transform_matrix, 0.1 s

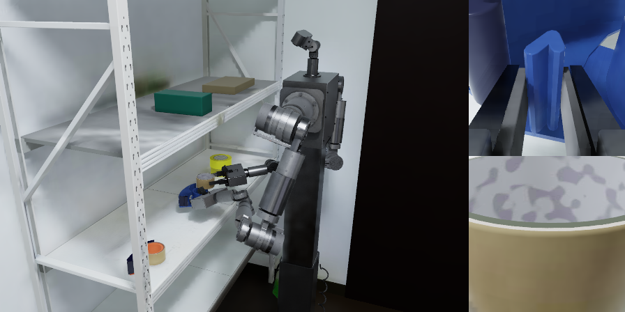R 424 66 143, 86 50 -14, 50 -86 0, 79. L 461 176 77, 87 -29 -39, -32 -95 -1, 11. Camera -332 1656 900, 35 -87 -34, -93 -37 0
right matrix: 0.115 0.503 0.856 0.424 0.072 -0.864 0.498 0.066 0.991 0.004 -0.136 0.143; gripper: 0.079
left matrix: 0.362 -0.323 0.875 0.461 -0.133 -0.946 -0.294 0.176 0.923 -0.010 -0.385 0.077; gripper: 0.011

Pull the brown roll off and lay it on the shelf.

right matrix: 0.115 0.503 0.856 0.424 0.072 -0.864 0.498 0.066 0.991 0.004 -0.135 0.143; gripper: 0.071
left matrix: 0.400 -0.206 0.893 0.448 -0.077 -0.979 -0.191 0.193 0.913 0.007 -0.407 0.077; gripper: 0.000
